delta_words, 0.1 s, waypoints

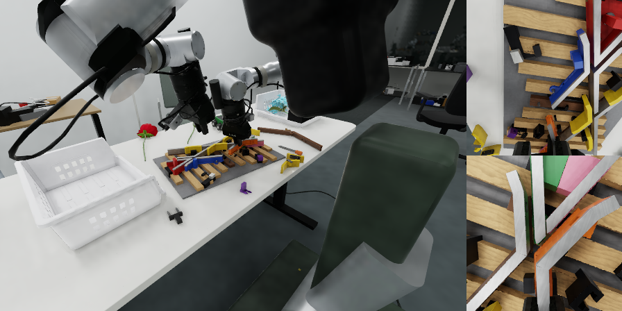R 18 383 811, 14 96 23, 84 0 -54, 9. L -99 258 656, 17 97 18, -71 0 71, 19. Camera 447, 0 48 88, 100 0 0

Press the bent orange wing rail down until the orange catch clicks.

R left 2 down 1 near 2 tipaway 0 close 9 L right 0 tipaway 0 open 1
